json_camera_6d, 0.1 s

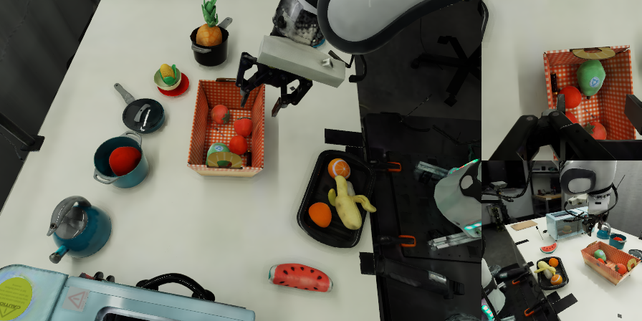R 38 -109 628, -32 62 71, -95 -26 -20, 64. Camera 748, 2 -46 -89
{"arm": {"position": [0.038, -0.109, 0.628], "rotation": [-0.059, 0.737, -0.673, -0.946, -0.257, -0.198], "gripper": 0.064}}

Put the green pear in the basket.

{"arm": {"position": [0.036, -0.109, 0.631], "rotation": [-0.062, 0.736, -0.674, -0.946, -0.258, -0.195], "gripper": 0.065}}
